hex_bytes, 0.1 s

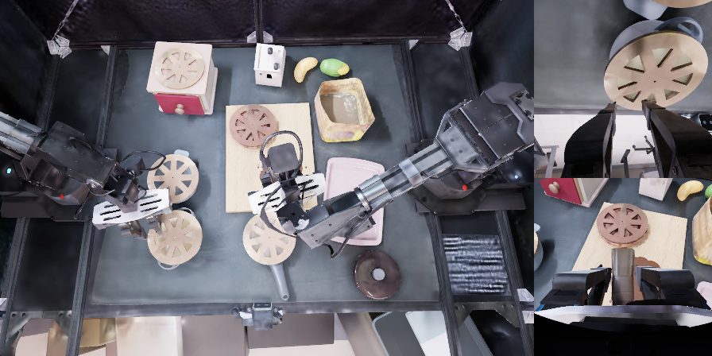R 15 720 251, -23 65 72, 95 0 30, 24. L -256 766 128, 12 96 -27, 97 -5 23, 25. Camera 874, 0 95 32, 100 1 0

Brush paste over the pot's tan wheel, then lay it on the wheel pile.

800800800800800800FFF7FB7E882E802805814953
